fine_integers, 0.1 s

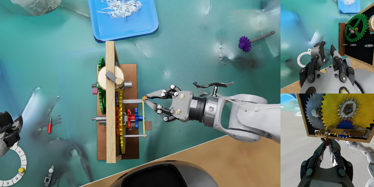R 340 -48 214, 49 83 -25, -86 51 -1, 9. L 383 283 231, 55 -35 -76, -26 -93 25, 15. Camera 233 5 946, 17 -5 -98, -30 -96 0
34016,-4782,21364,-9373,16297,7190,912,38271,28314,23088,26632,-2430,8829,1511

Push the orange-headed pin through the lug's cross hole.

34032,-4764,20808,-9376,16305,7167,0,38282,28315,23103,26630,-2422,8839,1545
